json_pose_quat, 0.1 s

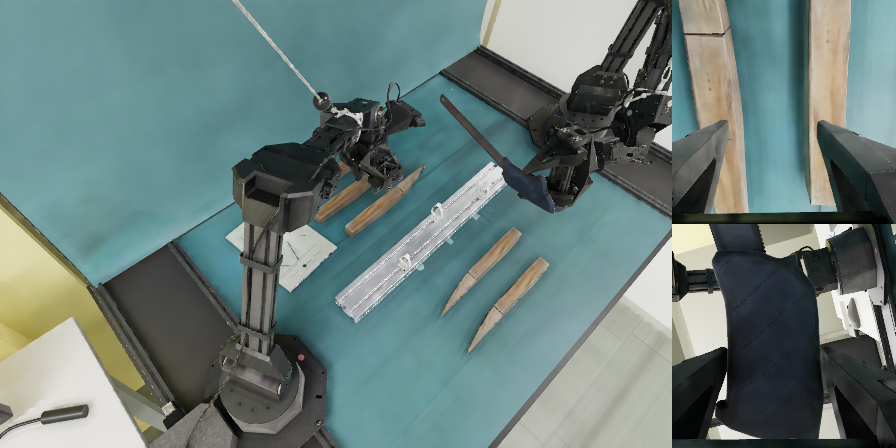R -66 -73 207, 39 92 -5, -26 6 -96, 47. L 191 50 72, -3 -10 -99, -100 0 3, 46. Camera -211 496 792, 42 -37 -83, -66 -75 0
{"right": {"position": [-0.066, -0.073, 0.207], "rotation": [0.689, -0.683, 0.238, -0.047], "gripper": 0.047}, "left": {"position": [0.191, 0.050, 0.072], "rotation": [0.048, 0.707, -0.705, 0.026], "gripper": 0.046}}

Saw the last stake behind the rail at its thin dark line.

{"right": {"gripper": 0.003}, "left": {"position": [0.176, 0.036, 0.079], "rotation": [0.023, 0.708, -0.706, 0.009], "gripper": 0.047}}
